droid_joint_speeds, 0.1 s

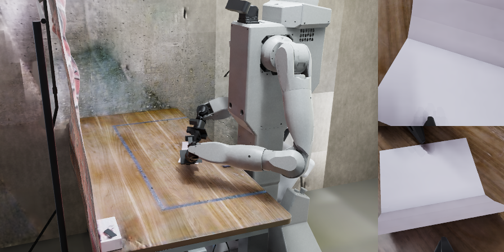R joints 46 -11 -13 125 14 -15 55, 268 -215 45, 52 60 -61, 75 -66 -1, 0. L joints 6 27 -46 -102 -8 16 58, 334 -102 21, -16 -80 -58, -98 20 -1, 0. Camera 975 1633 873, -33 -88 -34, -94 35 0

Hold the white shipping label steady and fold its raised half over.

[-0.02, 0.01, 0.01, 0.00, 0.00, -0.02, 0.00, 1.00, -0.01, -0.01, -0.01, 0.05, -0.01, -0.04, -0.02, 1.00]
